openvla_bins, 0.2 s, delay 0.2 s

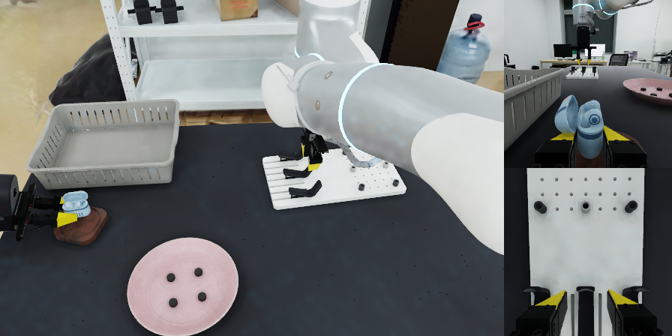R 128 -18 935, 2 71 70, 16 69 -71, 40. L -372 93 870, 95 6 30, 18 68 -71, 22. Camera 704, -1 -72 -70

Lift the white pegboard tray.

128 128 128 128 128 128 120 128 129 129 128 128 128 0
